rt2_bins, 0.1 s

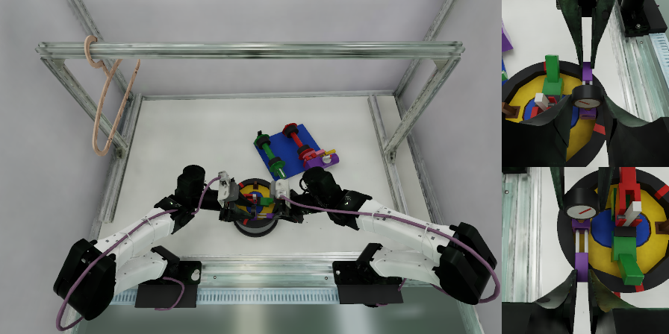R 150 -28 144, 6 87 -49, 100 -7 1, 13. L 155 43 172, -6 -98 -21, -100 6 1, 32. Camera -167 16 969, 51 3 -86, -1 -100 -4

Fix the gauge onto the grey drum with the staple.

0 128 129 128 128 128 128 255 128 128 128 128 128 128 205
